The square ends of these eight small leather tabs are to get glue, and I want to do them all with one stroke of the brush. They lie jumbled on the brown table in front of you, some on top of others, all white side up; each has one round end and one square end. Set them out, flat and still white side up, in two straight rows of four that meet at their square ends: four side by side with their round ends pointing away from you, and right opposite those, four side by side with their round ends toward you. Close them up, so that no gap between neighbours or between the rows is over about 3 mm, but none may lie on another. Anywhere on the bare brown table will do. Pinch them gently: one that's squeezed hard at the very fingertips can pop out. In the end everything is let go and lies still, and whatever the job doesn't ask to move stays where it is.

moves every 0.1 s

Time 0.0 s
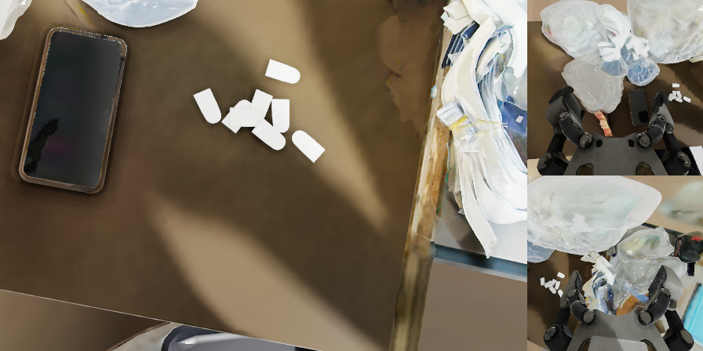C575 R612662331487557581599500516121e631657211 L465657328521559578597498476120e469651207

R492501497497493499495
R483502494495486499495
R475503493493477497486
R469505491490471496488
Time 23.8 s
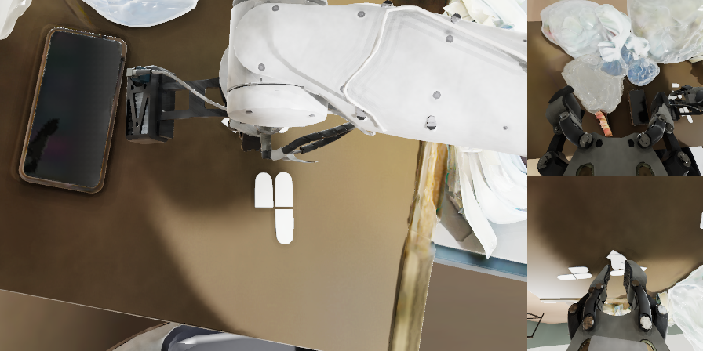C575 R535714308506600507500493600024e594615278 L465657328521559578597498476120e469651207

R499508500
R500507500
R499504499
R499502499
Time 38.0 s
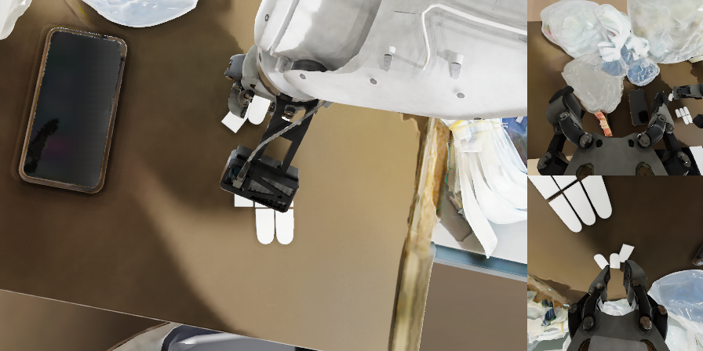C575 R537715312495600503406494533024e593601282 L465657328521559578597498476120e469651207

R498510493500500503500
R500508495
R500504499
R500503499
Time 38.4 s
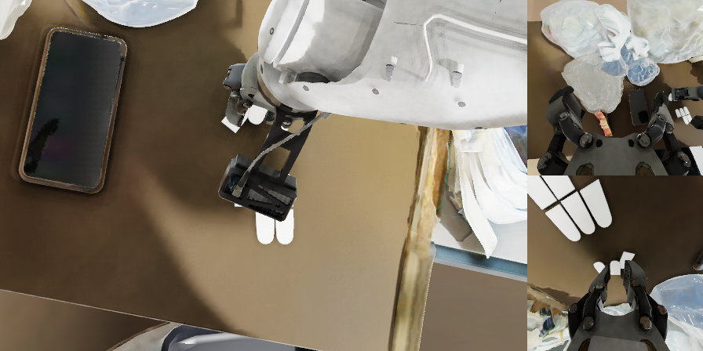C575 R537717311493600503406493533024e594603282 L465657328521559578597498476120e469651207

hold
hold
R502501499500500500489
R503501498500500500489
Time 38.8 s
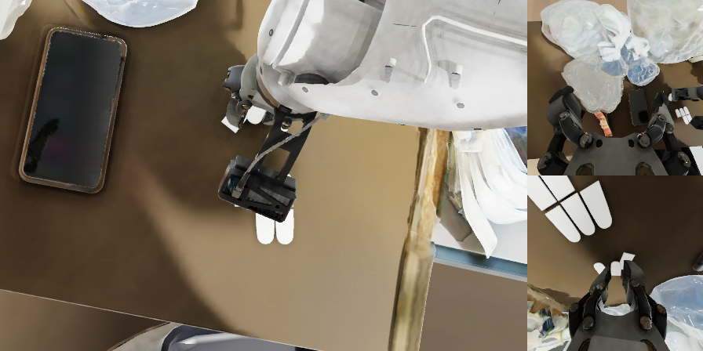C575 R537717311493600503406492533018e594603282 L465657328521559578597498476120e469651207

R502501499500500500493
hold
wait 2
R501496500
R501491500
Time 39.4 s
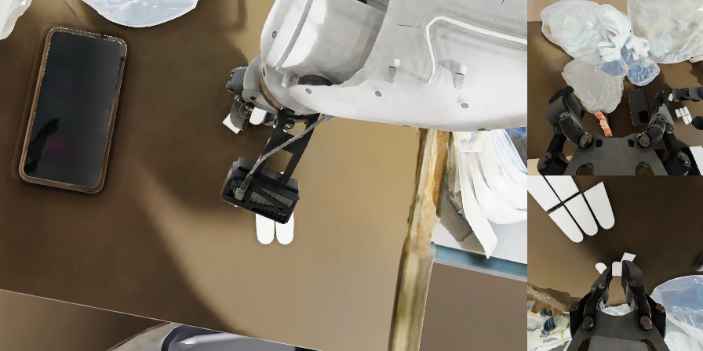C575 R538717310493600502406493533016e594603282 L465657328521559578597498476120e469651207

R500492501
R499496501e497494501
Re497496500
hold
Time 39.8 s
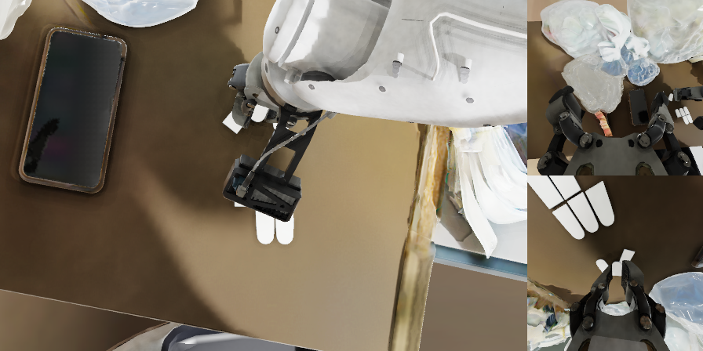C575 R538715310493600503406493533016e594600283 L465657328521559578597498476120e469651207

R498495487500496499500
R497489474500492498500
R494491457499488496500
R493496448499485495500
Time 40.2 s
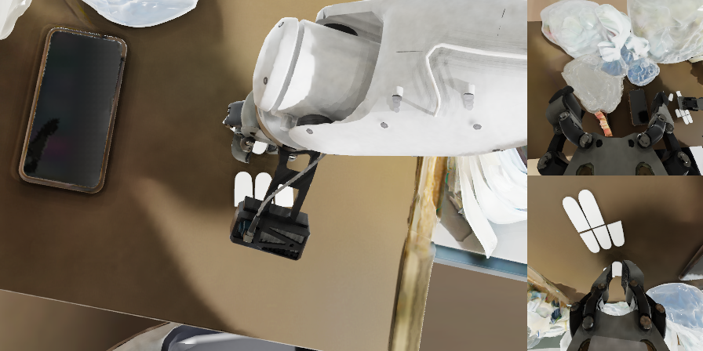C575 R537713298498600502402497521016e593597283 L465657328521559578597498476120e469651207

R491501441498483495500
R492503442498483495500
R494506457499487496500
R497510470500491497500
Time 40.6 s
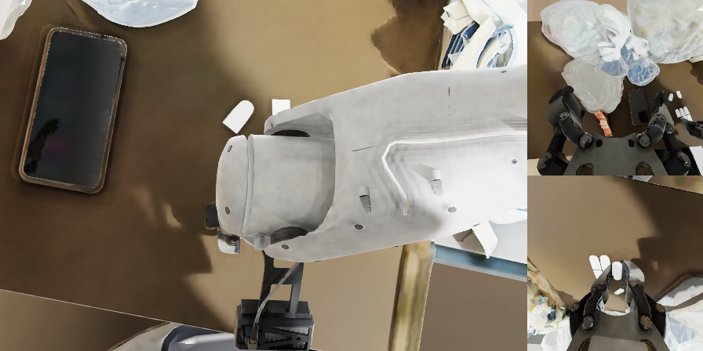C575 R534714278503600500400503500016e587596281 L465657328521559578597498476120e469651207

R500509487501496498500
R500506495
R501502501
R501501501
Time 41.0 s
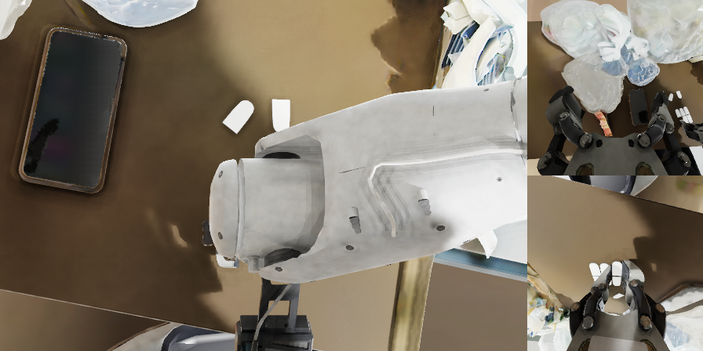C575 R534716276504600501400504498016e585598280 L465657328521559578597498476120e469651207

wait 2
R501501504499499497500
R502502508498498494500
R500502507499499496500
R499501503
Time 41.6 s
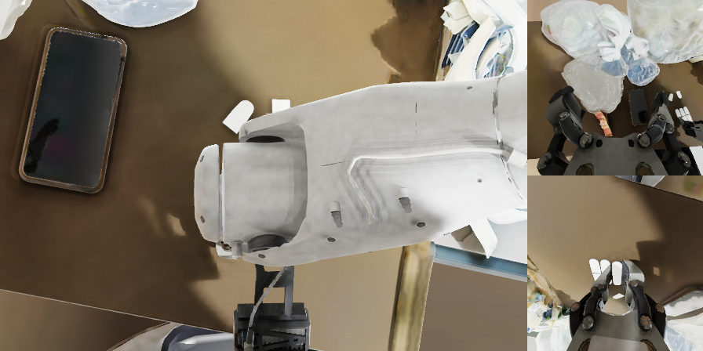C575 R534717278510600499401510497016e583599279 L465657328521559578597498476120e469651207

hold
hold
hold
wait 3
R500500500500500500509
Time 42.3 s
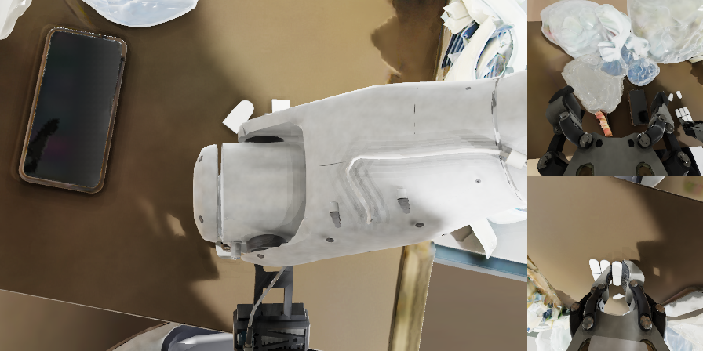C575 R534717278510600499401510497017e583599279 L465657328521559578597498476120e469651207

R500500500500500500509
R500499500500500500507
hold
R500495500
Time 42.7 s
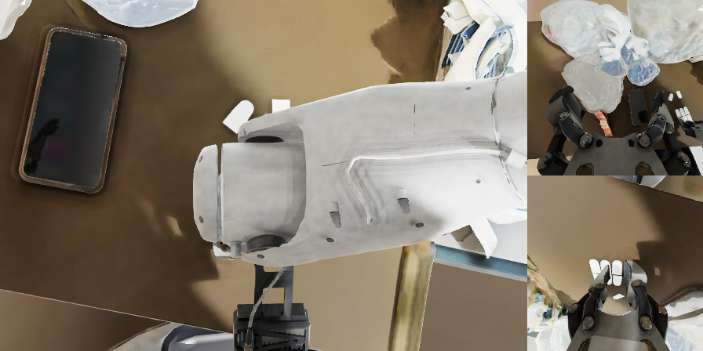C575 R534717278510599499401510496024e583599279 L465657328521559578597498476120e469651207

R500491500
R499489513501508501500
R499488525501515502500
R498492542502524504500
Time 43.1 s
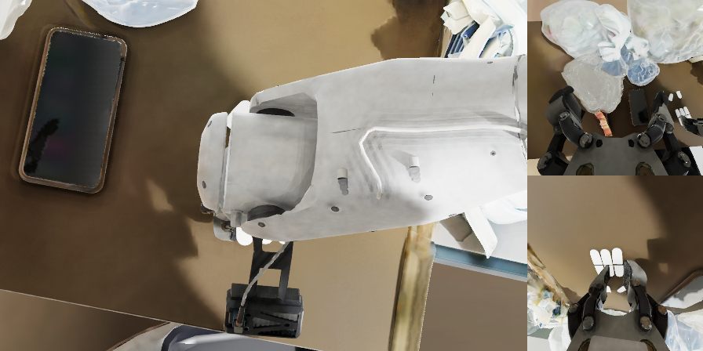C575 R534713284508600498401508511024e585597280 L465657328521559578597498476120e469651207

R497496551502530505500
R497500554503532505500
R497503552503532504500
R497505538502524503500
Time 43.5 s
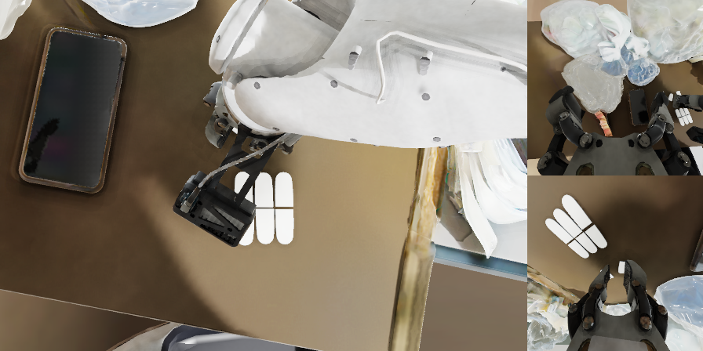C575 R533713305502600500415502553024e589602281 L465657328521559578597498476120e469651207

R499506526502516502500
R498504510500508501500
R498502503
R498500499
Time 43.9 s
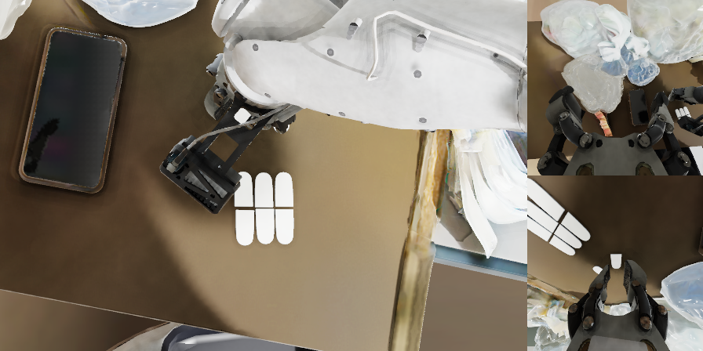C575 R533714310501600501421500561024e588606279 L465657328521559578597498476120e469651207

hold
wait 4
R501505500
R501510500
R501511499
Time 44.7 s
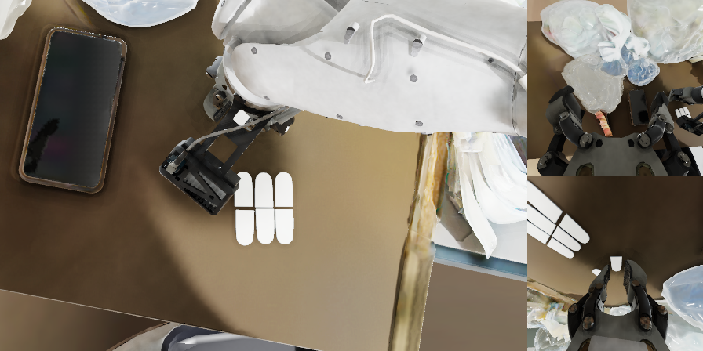C575 R533716309501600500421500562024e587607279 L465657328521559578597498476120e469651207

R500508499
R500504500500500500489
R501501500500500500489
R501501500500499500493
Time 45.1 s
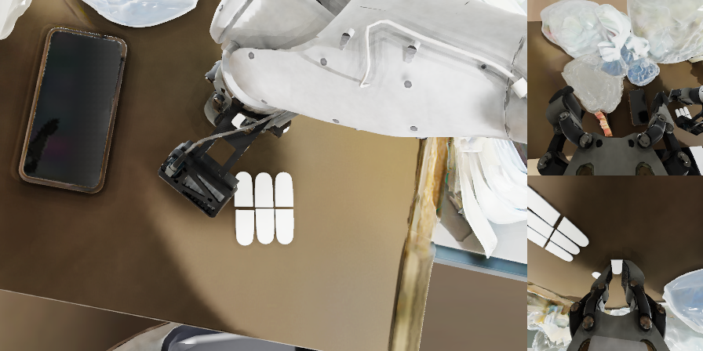C575 R533717309500600500421500561016e587608278 L465657328521559578597498476120e469651207

hold
hold
hold
R501497501
